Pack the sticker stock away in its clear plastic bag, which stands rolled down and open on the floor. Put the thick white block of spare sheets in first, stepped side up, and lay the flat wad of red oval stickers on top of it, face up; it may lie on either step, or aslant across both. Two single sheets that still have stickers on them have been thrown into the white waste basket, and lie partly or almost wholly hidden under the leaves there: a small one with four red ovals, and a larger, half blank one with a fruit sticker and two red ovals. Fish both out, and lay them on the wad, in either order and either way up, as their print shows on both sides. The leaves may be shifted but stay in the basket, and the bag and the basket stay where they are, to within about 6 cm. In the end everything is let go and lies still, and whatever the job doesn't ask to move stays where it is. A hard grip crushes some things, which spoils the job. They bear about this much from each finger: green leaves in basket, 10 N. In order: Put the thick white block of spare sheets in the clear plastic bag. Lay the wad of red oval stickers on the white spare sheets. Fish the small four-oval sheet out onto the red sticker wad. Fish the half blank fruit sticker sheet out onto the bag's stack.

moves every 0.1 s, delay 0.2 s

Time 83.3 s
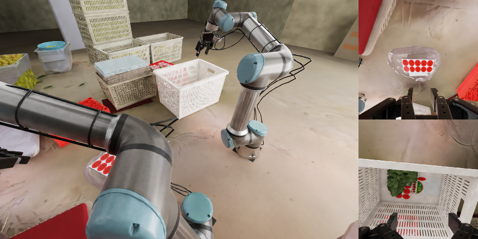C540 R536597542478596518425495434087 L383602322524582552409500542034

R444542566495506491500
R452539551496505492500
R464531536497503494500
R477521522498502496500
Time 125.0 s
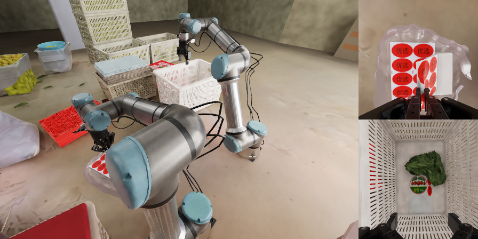C540 R507618558500600500557500418087 L411667378510599496541500591008

L499502497
hold
hold
hold
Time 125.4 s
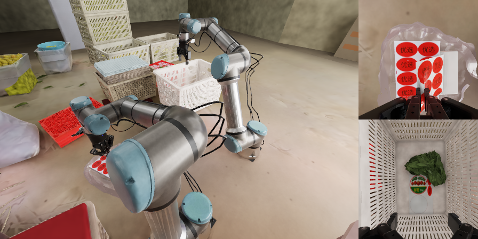C540 R507618558500600500557500418087 L410669375509599496542500591008

L492513486
L478536457
L473548441
L476543448
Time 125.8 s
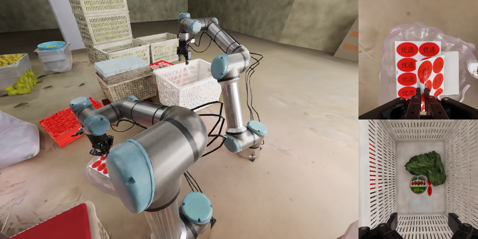C540 R507618558500600500557500418087 L410669374509600496542500591008

L484531462
L492518478
L496510489
L499505495
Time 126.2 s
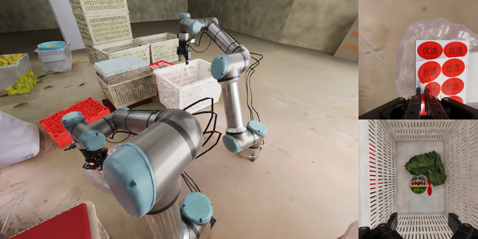C540 R507618558500600500557500418087 L404679362509600496542500591008

L500502498
hold
hold
L500499502
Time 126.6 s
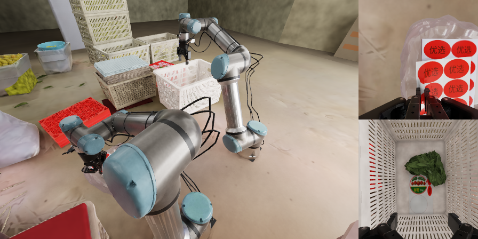C540 R507618558500600500557500418087 L403681359509599496542500591008

L500499502
L500499502
L500498502
L500498502
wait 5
L500500499500500500526
L500500499500500500526
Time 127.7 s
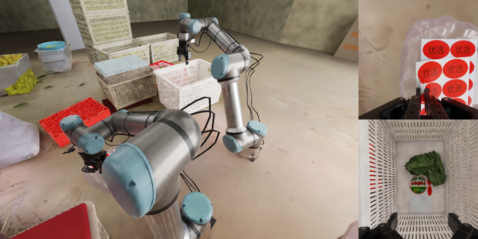C540 R507618558500600500557500418087 L403681360509599496542500591008

L500499499500500500526
L500499499500500500526
L499481499500499499515
L499463499
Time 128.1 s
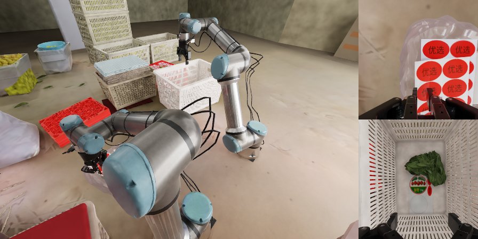C540 R507618558500600500557500418087 L403681360509599496542500591027

L496444495503496497500
L493431490505494496500
L489424483509489493500
L486420478511486491500
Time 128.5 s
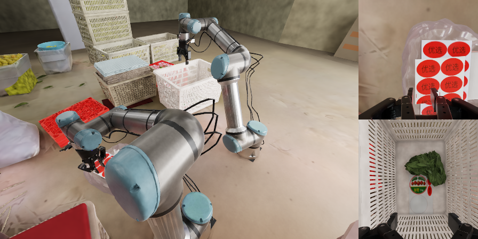C540 R507618558500600500557500418087 L403674359510599497541499591034

L484418474513484490500
L482417472514482489500
L481417471515482488500
L480418470515481487500
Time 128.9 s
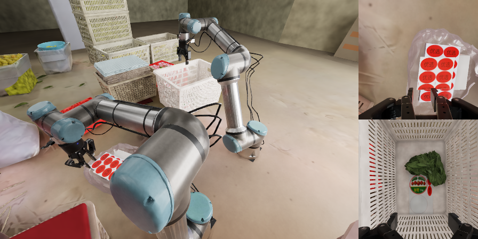C540 R507618558500600500557500418087 L400655355517598506531489594034

L480418470515481487500
L480418470515481487500
L480417470515481488500
L480417470516481488500
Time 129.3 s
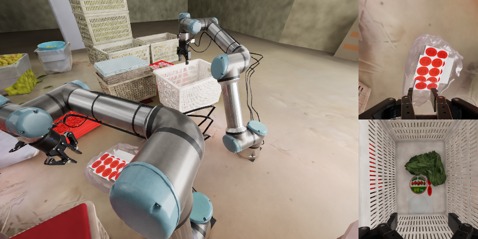C540 R507618558500600500557500418087 L395635348525594522514474596034

L480417470516481488500
L479418470516481487500
L484438477512486490500
L489458484508490493500
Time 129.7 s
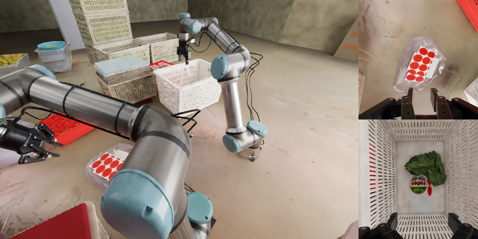C540 R507618558500600500557500418087 L391614340529588538496461592034

L494477491504494496500
L497489496502497498500
L498496498
hold
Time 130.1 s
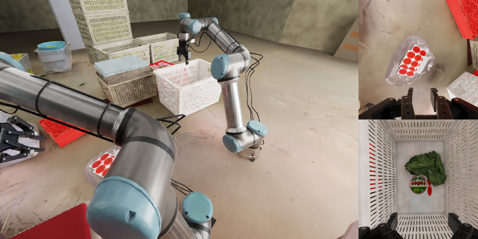C540 R507618558500600500557500418087 L388602336530582548484455588034

hold
hold
hold
hold
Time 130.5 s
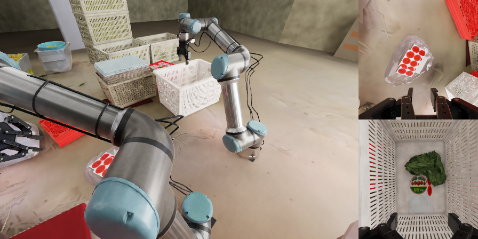C540 R507618558500600500557500418087 L387601335530582549483454587034

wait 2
R500503500500500500460
R499506501500500500460
R499508501500500500460
R499509501
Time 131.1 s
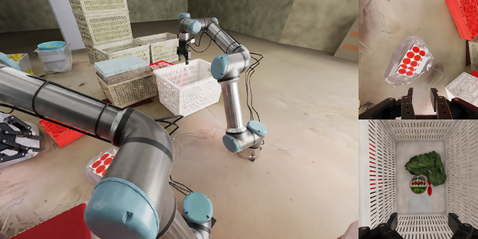C540 R507619558500600500557500418087 L387602335531582549483454587034

R499509500500500500460
R498508500500500500467
R498507500500500500479
R498506500500500501479
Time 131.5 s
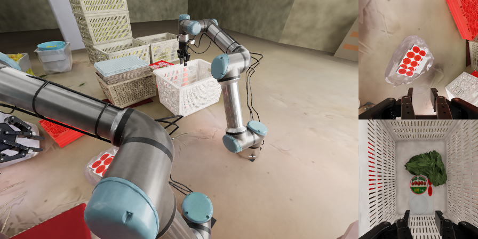C540 R507621559500600500557500418047 L387602335531582549483454587034

R498505500500500501489
R499505500
R499504500
R500504500
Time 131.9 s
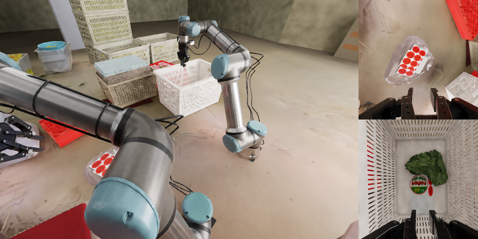C540 R506622559500600500557500418026 L387602335531582549483454587034

R500504500
R500504500
R499503500
R499503500
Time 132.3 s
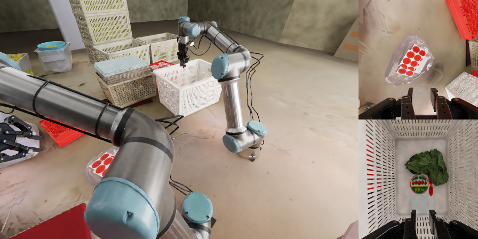C540 R506624559500600500557500418026 L387602335531582549483454587034

R499503500
R499503500
R499504500
R499504499
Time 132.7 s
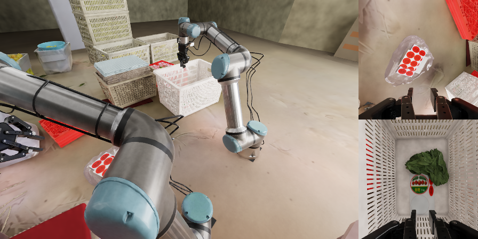C540 R506624559500600500557500418026 L387601335531582549483454587034

R499503499
R499502499
hold
hold
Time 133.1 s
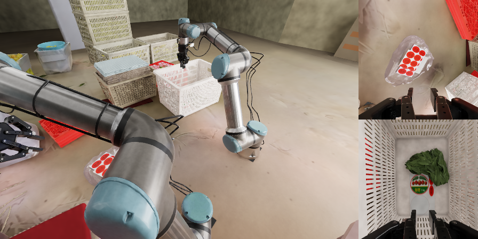C540 R506626559500600500557500418026 L387601335531582549483454587034

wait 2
R495518505499500499500
R483565515497499498500
R470627524495499496500
R473620522495499496500
R469659518493499495500
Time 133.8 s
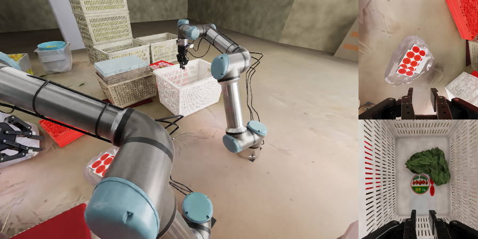C540 R503634561500600498558499418026 L387601336531582549483454587034

R478622511495499496500
R479639504494499495500
R486604501495499496500
R489594497496499496500
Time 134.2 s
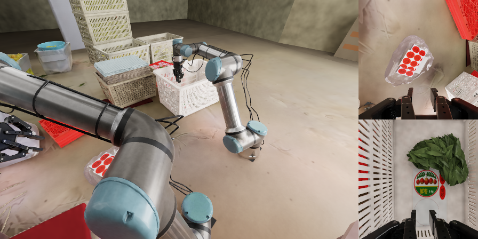C540 R497663565503600494558493419026 L387601336531582549483454587034

R494565497497499497500
R497542498
R499525499
R500514499
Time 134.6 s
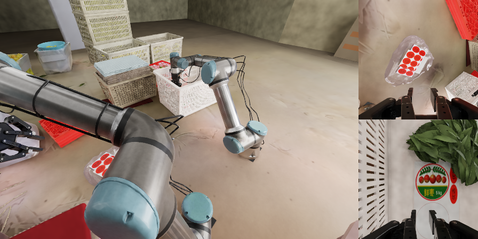C540 R494687565507599491559489420026 L387601336530582549483454587034

R500508500
R500505500
R500503500
hold
